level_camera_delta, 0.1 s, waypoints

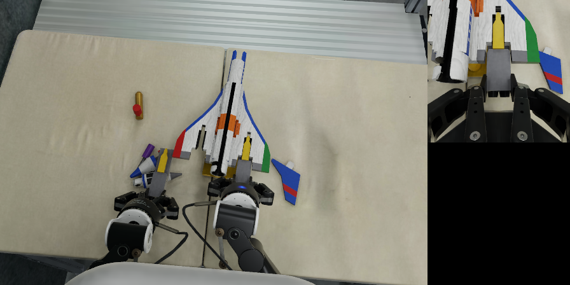R 64 866 278, 11 80 59, 99 0 -17, 34. L -132 886 253, 10 80 59, -99 0 16, 34. Camera 962, 0 92 40, 100 0 0

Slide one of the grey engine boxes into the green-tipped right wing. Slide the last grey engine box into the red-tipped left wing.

R500500506500500500466 L500500500499499501466
